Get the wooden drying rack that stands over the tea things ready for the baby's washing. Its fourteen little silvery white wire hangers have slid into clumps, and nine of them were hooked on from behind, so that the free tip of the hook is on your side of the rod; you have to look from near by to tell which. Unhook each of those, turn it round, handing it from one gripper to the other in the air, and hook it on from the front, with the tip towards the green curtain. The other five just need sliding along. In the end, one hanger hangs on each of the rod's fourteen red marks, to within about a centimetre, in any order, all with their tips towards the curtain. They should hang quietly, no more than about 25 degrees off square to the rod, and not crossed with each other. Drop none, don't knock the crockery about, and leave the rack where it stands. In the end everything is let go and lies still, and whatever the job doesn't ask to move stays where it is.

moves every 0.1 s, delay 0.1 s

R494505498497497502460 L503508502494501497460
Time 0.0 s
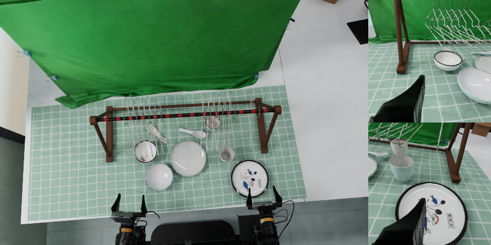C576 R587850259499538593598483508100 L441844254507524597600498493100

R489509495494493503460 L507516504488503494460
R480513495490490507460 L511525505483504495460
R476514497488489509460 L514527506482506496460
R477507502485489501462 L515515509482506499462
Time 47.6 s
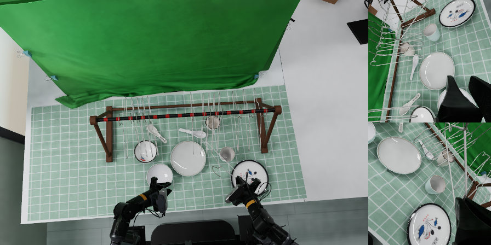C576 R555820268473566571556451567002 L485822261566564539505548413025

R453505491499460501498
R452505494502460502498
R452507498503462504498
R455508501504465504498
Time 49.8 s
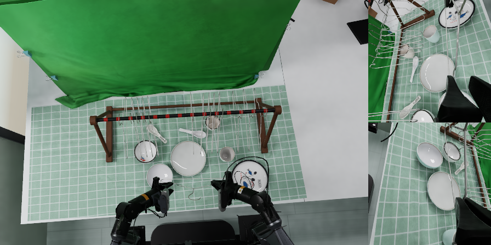C576 R530825265430564532495451587002 L489825263566564539503549413025

L514513513
L509507509
L506502505
L504501503
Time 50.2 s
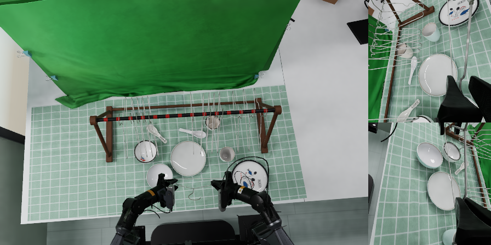C576 R530825265430564532495451587002 L492829265565565539503549413025

L503501503
L503501502
L503501502500500499474
L503500503500500499475
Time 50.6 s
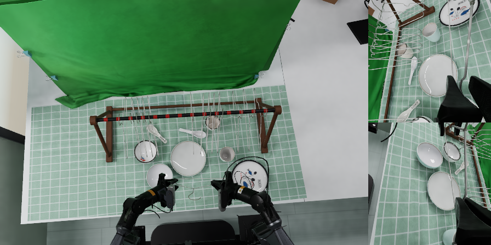C576 R530825265430564532495451587002 L492829265565565539503549413018

L502500502500500499488
hold
hold
hold
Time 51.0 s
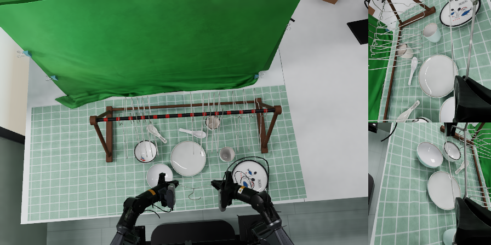C576 R531825265430564532495451587002 L493829266565565539504549413002

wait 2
R500499500500500500524
R500499500500500500524
R500499500501500500516
hold
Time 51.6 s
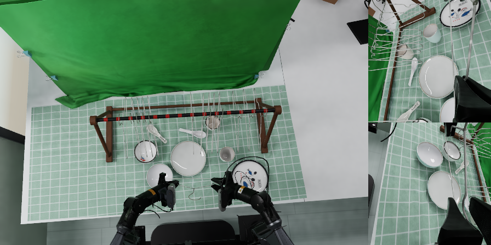C576 R531825266430564532496451587025 L493829266566564539504549413002

R504496498
R509492496
R517484491
R525477488
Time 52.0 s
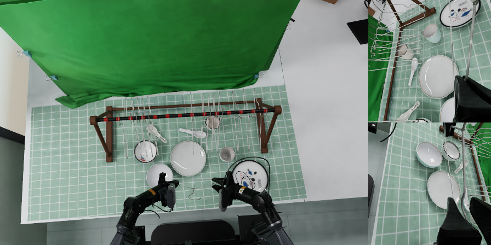C576 R533823265430564533497451587025 L493829266566564539504549413002

R522479488 L494499502498496500498
R517484489 L489498503496491500498
R509491493 L476495507493479499498
R504495496 L464490511491468499498
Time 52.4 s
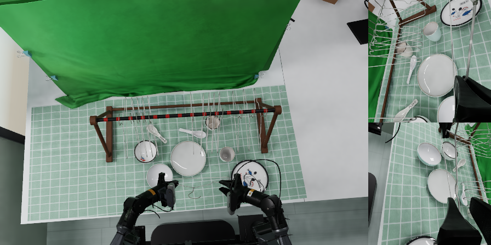C576 R539818262430564533497452587025 L491830266564566540509545411002

R501501504496505499490 L456486519491458497498
R501504511491512498490 L454483525492452495498
R501510527484528497494 L459482531494451493498
R501516541480540497500 L465482534496453491498
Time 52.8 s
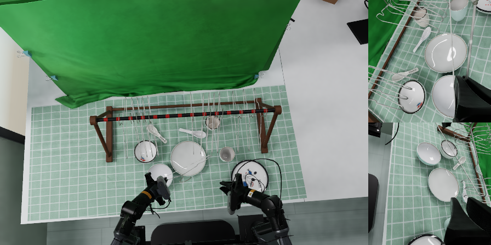C576 R539818263433566534503457590016 L479828271543572555548533419002

R502519551480549499500 L479489540496457490498
R502518555483552500500 L491497545494461490498
R502517556487553504500 L506507557492462487498
R502514557492554506500 L516513566491461486498
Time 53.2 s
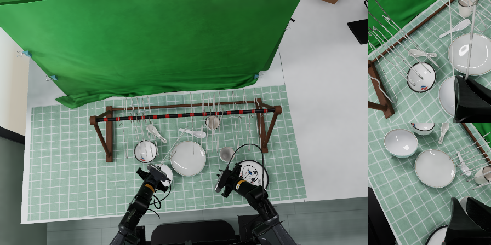C576 R538826279459579546555481582015 L473828286518575564586519453002

R502512558497554509500 L519515565493465486498
R503510559502554510500 L519514559496469488498
R504507559507553513500 L514510546499476491498
R505505558512552515500 L511507536501481494498
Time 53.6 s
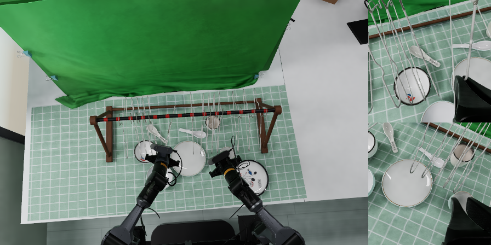C576 R539832297486578560594490534015 L480835306506579561599503487002

R505502547513540513500 L507506527502486496498
R504499535512530510500 L506507523502488498498
R504497519508516504500 L504507519503490499498
R504496509505507501500 L503506515503492500498
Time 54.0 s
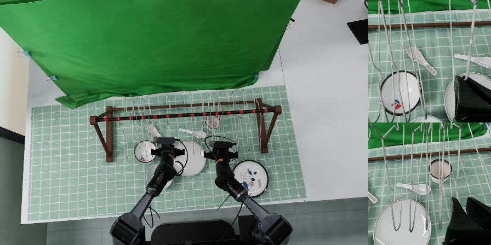C576 R539834309503570571600502494015 L483840313500579561600499502002

R503496504503502498500 L501501510503495500498
R503496502502500497500 L500496507503498500498
R502497502501499497500 L499494505
R502497502 L499493504
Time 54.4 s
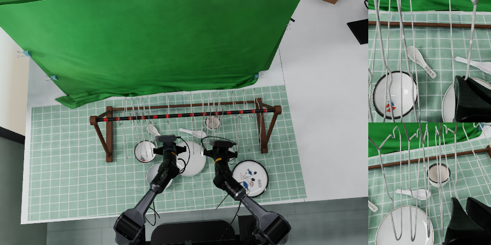C576 R539834310503569572600503493015 L484842314498579562600498506002

R502497502 L499493504
R502498501 L499493504
L499495503
L499496502
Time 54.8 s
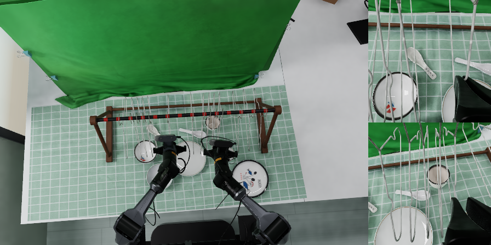C576 R539833310504569573600501493015 L484841315498578562600498506002

L499498501
hold
hold
hold
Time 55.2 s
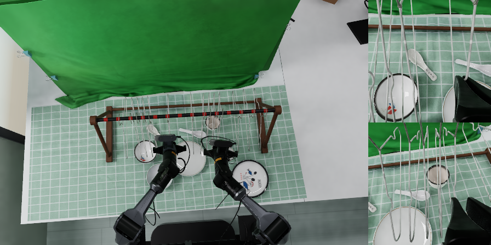C576 R539833310504568573600501494015 L484841315497578563600499505002

R500508509 L500502501
R501516517 L500506501
R501521522 L500506501
R499520522 L500506501
R498513516 L500506500
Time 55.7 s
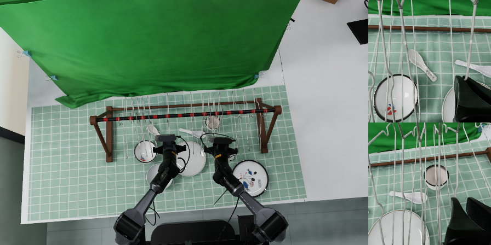C576 R540838315506569572600498494015 L484841316497577564600498506002

R497507511502500503500 L500505499
R497502506502500503500 L500505499499500501514
R498500504 L500505499499500501513
R498500502 L500498494499500501509
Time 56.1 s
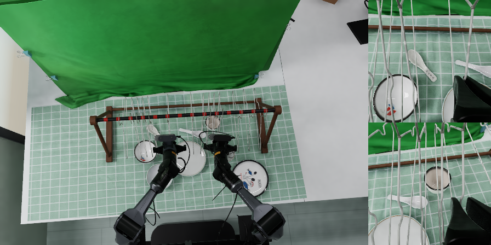C576 R540840318505568573600499494015 L484841316497577564600499506014

R498501501 L500492489
R498501501500500502485 L499481487503503504500
R498501501500500502485 L497471486506506508500
R499502501 L488472487508504509500
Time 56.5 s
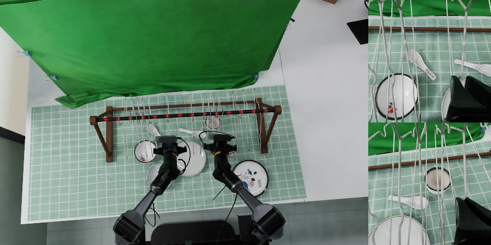C576 R540840318505568573600499494003 L484838314497576565600500504014

L479476488508502508500
R500498500 L465492486504493502500
R501494500 L457504485501485496500
R501492500 L462509488499484492500
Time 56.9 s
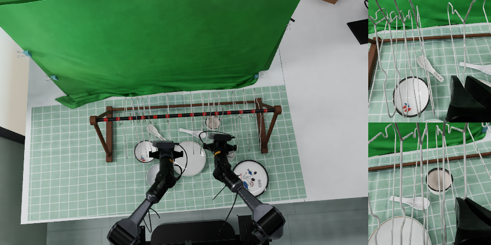C576 R540840318504568573600501494002 L476833309492571570600505506014

R501490499 L470509492499486492500
R502491499 L483504496500492495500
R502493499 L492500498501496497500
R502494499 L497498499
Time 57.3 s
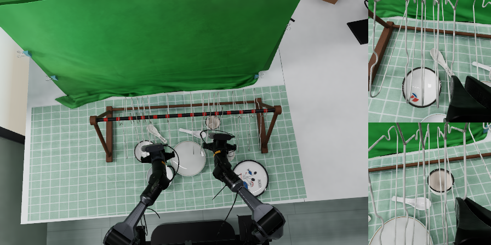C576 R539839319503568573600502494002 L469836307488572568598499517014

R502494499 L497497500
R502495499 L497497499
R502495499 L497497499
R502495499 L498498500
